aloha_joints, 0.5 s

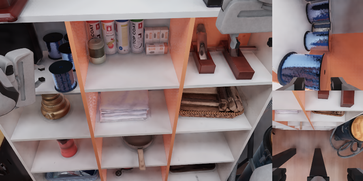R joints 0 -43 1 -145 0 103 46, 327 -300 619, 1 -1 -100, 1 -100 1, 78. L joints -28 11 41 -145 -117 115 106, 525 311 400, 72 -63 -29, 23 -18 96, 34. Camera -141 10 907, 74 -4 -67, -6 -100 -1
[-0.487, 0.186, 0.721, -2.532, -2.046, 2.012, 1.843, 0.43, 0.007, -0.753, 0.014, -2.537, 0.005, 1.797, 0.795, 1.00]

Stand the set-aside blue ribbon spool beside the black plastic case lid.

[-0.489, 0.123, 0.719, -2.580, -2.050, 2.022, 1.887, 0.43, 0.007, -0.753, 0.014, -2.537, 0.005, 1.797, 0.795, 1.00]
